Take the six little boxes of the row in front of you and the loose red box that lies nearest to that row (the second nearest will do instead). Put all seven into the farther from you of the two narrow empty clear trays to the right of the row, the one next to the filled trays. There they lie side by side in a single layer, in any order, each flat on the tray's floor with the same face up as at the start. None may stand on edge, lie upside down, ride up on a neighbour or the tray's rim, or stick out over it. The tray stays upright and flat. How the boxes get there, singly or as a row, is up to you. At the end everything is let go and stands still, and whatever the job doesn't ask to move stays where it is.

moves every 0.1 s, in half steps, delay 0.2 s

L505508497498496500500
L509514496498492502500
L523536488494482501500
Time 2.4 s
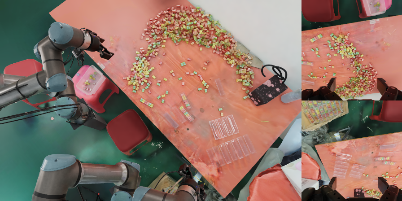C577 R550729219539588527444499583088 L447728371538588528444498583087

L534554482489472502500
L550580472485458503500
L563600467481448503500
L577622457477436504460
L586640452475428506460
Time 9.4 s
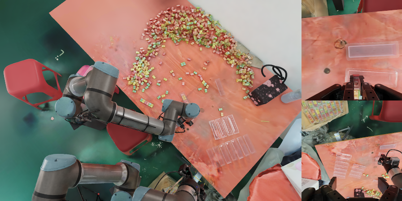C577 R550729219539588527444499583088 L555825293500600500441500581013

L503500496
hold
hold
hold
L498500498
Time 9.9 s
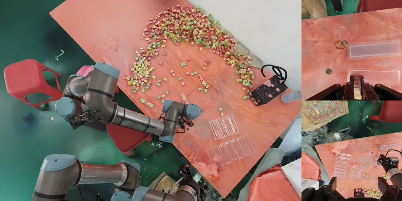C577 R550729219539588527444499583088 L555825292500600500442500582013

L499500496500502500490
L497504493500504500490
L497506493
L497514495
L497520495
L498522498
L498522498
L501516496
L503512494
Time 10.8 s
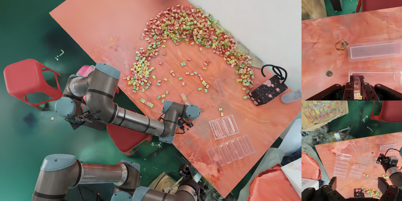C577 R550729219539588527444499583088 L555827292500600500443500582013

L503508494
L503504494
L503500496
hold
hold
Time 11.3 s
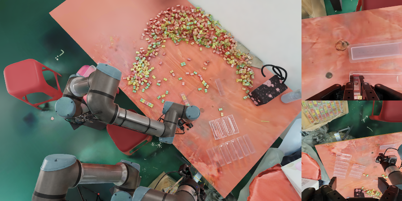C577 R550729219539588527444499583088 L555828291500600500443500582013

hold
hold
L500500500500502500514
L500500500500502500512
L500500500500502500512
L500500500500500500512
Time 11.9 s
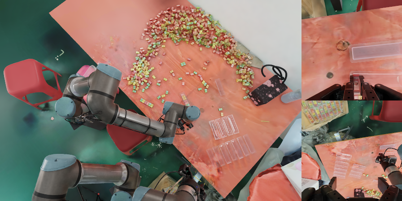C577 R550729219539588527444499583088 L555828291500600500444500583014

L500492500500500500511
L500484500
L495472503500502500509
L489462506500506500509
L464464520500522500509
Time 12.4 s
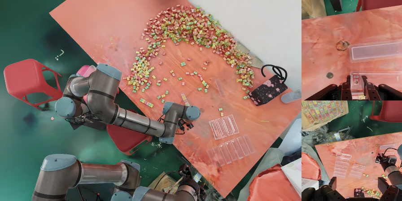C577 R550729219539588527444499583088 L555828291500600500444500583025

L437470533500536500509
L399482553500558500505
L370488568500574500500
L341492581500592500500
L321496592500604500500
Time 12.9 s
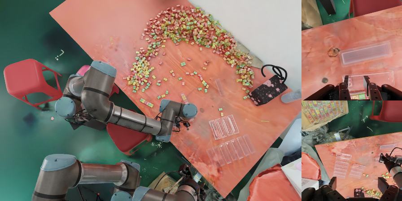C577 R550729219539588527444499583088 L547824295500600500459500591034

L310500598500610500500
L305504599498612500500
L317508593498604500500
L328512587498598500500
L361512570500578500500
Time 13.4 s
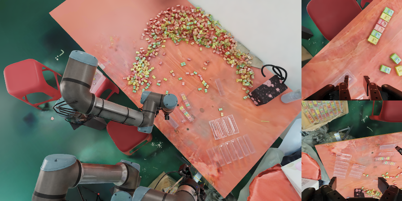C577 R550729219539588527444499583088 L520824309500600500513500599034

L388510555500562500500
L426506537500542500500
L455504524500524500500
L475502514500514500500
L488500508500506498500
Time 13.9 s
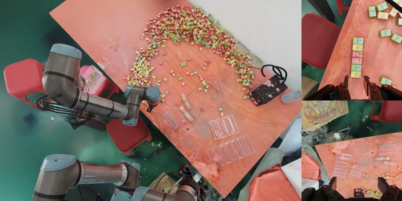C577 R550729219539588527444499583088 L502825317499600500546500589034

L495498505
L497498504
hold
hold
hold
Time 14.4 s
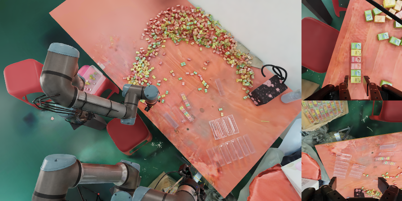C577 R550729219539588527444499583088 L501825318500600500549500587034

hold
L498504502
L498508502
L498518502
L498528502
L498532502
L498532502
L498524502
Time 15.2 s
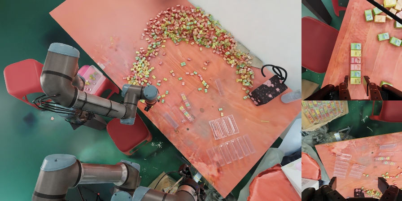C577 R550729219539588527444499583088 L501827318501600500549500587034

L498516502
L498510500
L498506500
L500504500500500502465
L500504500500500502465
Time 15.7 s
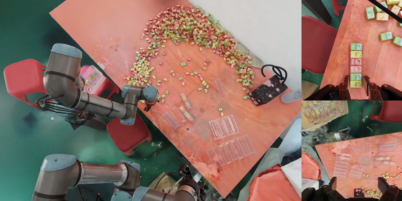C577 R550729219539588527444499583088 L501830319501600500549500587034

L500502500500500502465
hold
L500500498500500500473
L500500498500500500477
L500500498500500500477
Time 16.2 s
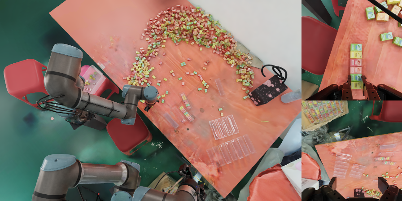C577 R550729219539588527444499583088 L500830319500600500549500587022

L500488498500500500477
L500478498
L507462495
L516448493500504500490
L549454478500512500490
L580462464500520500490
L624476445500532500490
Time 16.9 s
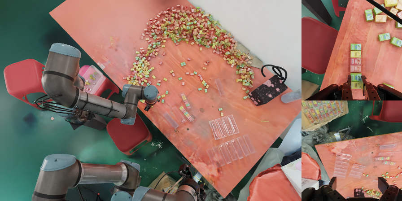C577 R550729219539588527444499583088 L501826318500600500549500587022

L659488431500542500490
L686496418500548500490
L703502411500554500490
L701506410500554500490
L695508413500552500490
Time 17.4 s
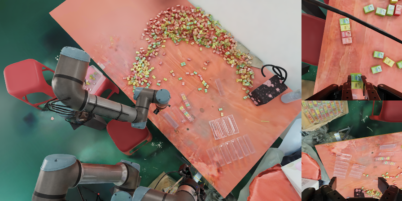C577 R550729219539588527444499583088 L523823309500600500565500576022

L662508426500542500490
L631508440500534500490
L587506459500522502490
L554504473500514502490
L529502485500508502490
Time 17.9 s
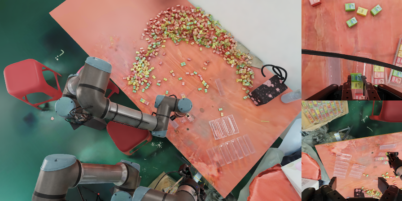C577 R550729219539588527444499583088 L548824299500600500580500559022

L514502490
L507500493
L503500496
hold
hold
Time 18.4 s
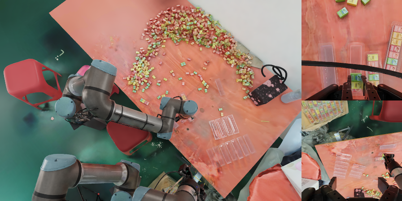C577 R550729219539588527444499583088 L551825297500600500582500557022

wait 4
L500504498
L500508500
L500514502
L499520504
L500522502
L500522502
L500516498
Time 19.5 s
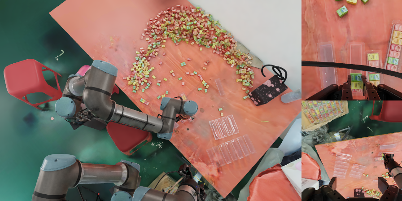C577 R550729219539588527444499583088 L551826297500600500583501556022

L503512496
L503508496
L503504496
hold
hold
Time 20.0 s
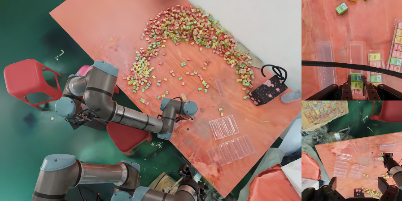C577 R550729219539588527444499583088 L551828296499600500583501556022

hold
hold
hold
L500500502500502498514
L500500502500502498512
L500500502500502500512
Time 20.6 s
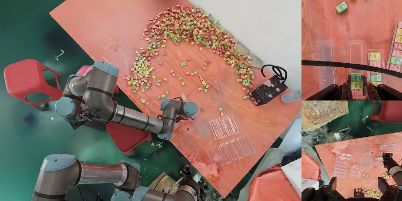C577 R550729219539588527444499583088 L552828296500600500583500556022

L498500502500502500512
L498490502500500500512
L498482502
L493472503500496500540
L491460504500492500540
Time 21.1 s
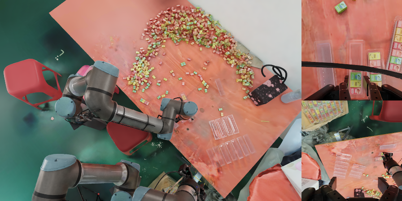C577 R550729219539588527444499583088 L552828296500600500583500556034

L469464515500470500540
L447470525500448500540
L409480543500416500533
L382488556500388500519
L353492569500362500505
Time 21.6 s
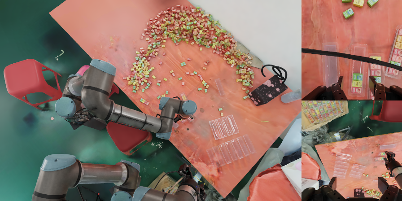C577 R550729219539588527444499583088 L547824298500600500574500567071

L332494577500342500500
L316498585500328500500
L307500587500320500500
L307506587500320500500
L310512586500322500500
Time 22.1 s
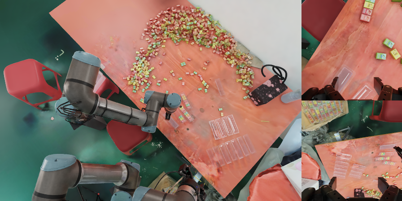C577 R550729219539588527444499583088 L525823309500600500506500600076

L323518580500336500500
L339522572500350500500
L372522558500380500500
L400520547500406500500
L433514531500438500500
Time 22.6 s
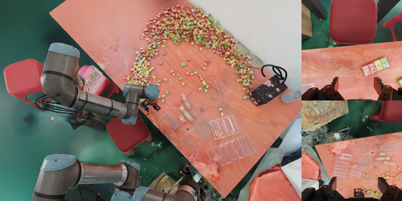C577 R550729219539588527444499583088 L498826321500600500429500570076

L460508519500464500500
L478504510500480500500
L489500506500492500500
L493500503
L495498503
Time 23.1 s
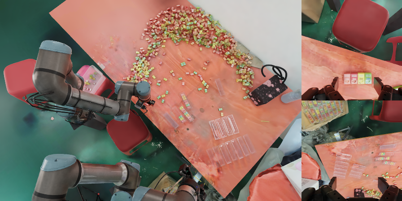C577 R550729219539588527444499583088 L491827324500600500413500549076

L498498502
hold
L498504502
L498508502
L496516501
L495524503
L495526503
L495524503
L498518502
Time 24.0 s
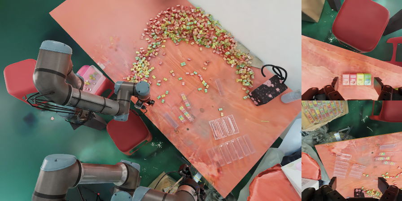C577 R550729219539588527444499583088 L490829324500600500413500549076

L498512502
L498508502
L498504502
L498502502502500500460
L498502502502500500460
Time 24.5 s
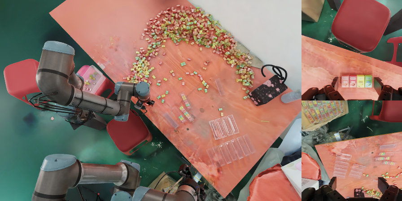C577 R550729219539588527444499583088 L490831324500600500413500549076

L498502502502500500460
hold
L498502502500500500460
L496500501500500500460
L496500501500500500460
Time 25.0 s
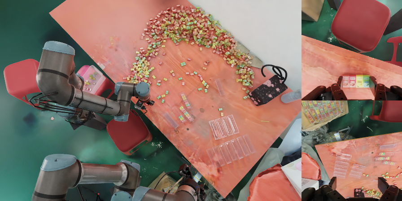C577 R550729219539588527444499583088 L490831325500600500413500549058

L496500501500500500460
L496500501
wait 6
L496488501
L496478501
L502462498
L509448497
L539452489500508500490
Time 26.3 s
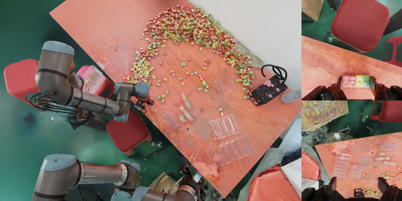C577 R550729219539588527444499583088 L490830325500600500413500549058

L563462479500514500490
L601474467500524500490
L630486456500532500490
L658494447500540500490
L679498441500544500490
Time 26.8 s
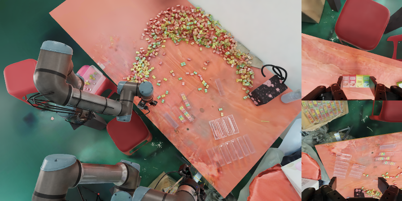C577 R550729219539588527444499583088 L499824322500600500416500554058

L688502438500548500490
L692504437500548500490
L681508441500546500490
L670510445500542500490
L636510455500534500490
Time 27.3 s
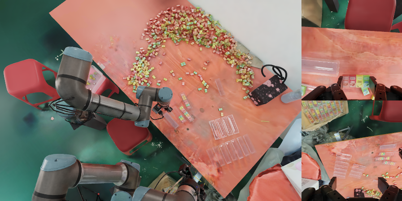C577 R550729219539588527444499583088 L526824313500600500431500572058

L608508465500526500490
L571506476500518502490
L541504485500510502490
L522502492
L509502496
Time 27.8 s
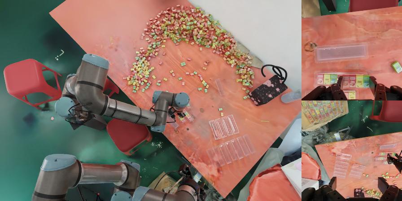C577 R550729219539588527444499583088 L544825307500600500443500582058

L504500499
hold
hold
hold
hold
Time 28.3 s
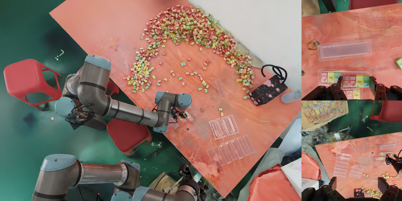C577 R550729219539588527444499583088 L545825307499600500443500582058

L500504500
L500508498
L500516498500502500490
L500522498
L500522498
L498522498
L498516500
L498512500
L498508500
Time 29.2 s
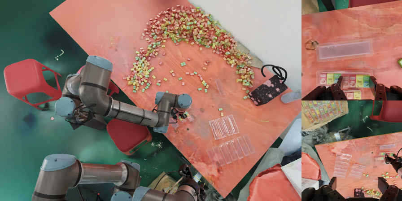C577 R550729219539588527444499583088 L545828307500600500444500583058

L498504500
hold
hold
hold
L500502500500502500514
L500502500500502500512
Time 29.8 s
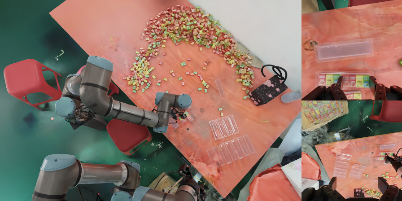C577 R550729219539588527444499583088 L545829307500600500444500583058

L500500500500502500512
L500500500500500500512
L500486500500500500512
L500472500
L500440500500500500517
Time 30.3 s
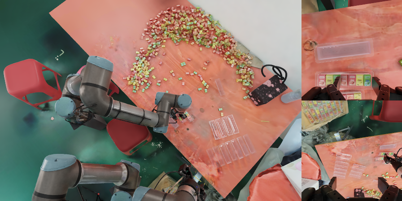C577 R550729219539588527444499583088 L545829307500600500445500583070

L502410498500500498517
L502390498500500498517
L502378498500500498517
L502388500500500498509
L502400500
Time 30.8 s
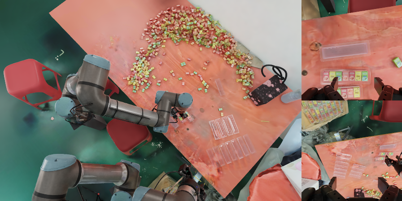C577 R550729219539588527444499583088 L545819306499600500445500583087

L500428500
L500454500
L500472500
L502484500
L502490500
